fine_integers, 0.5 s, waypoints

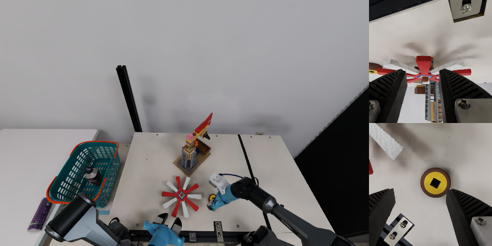R 162 -136 71, 13 26 -96, 65 -75 -12, 67. L 79 71 79, 65 -24 -72, 35 94 0, 39. Camera -87 36 853, 70 -2 -71, 1 -100 3
16155,-13595,7132,-27438,-9929,-3095,6711,7862,7116,7949,4186,23399,-1710,3858

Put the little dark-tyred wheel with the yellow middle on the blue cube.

17360,-14588,6532,-28504,-9888,-3746,6822,7855,7151,8002,4220,23438,-1691,3906
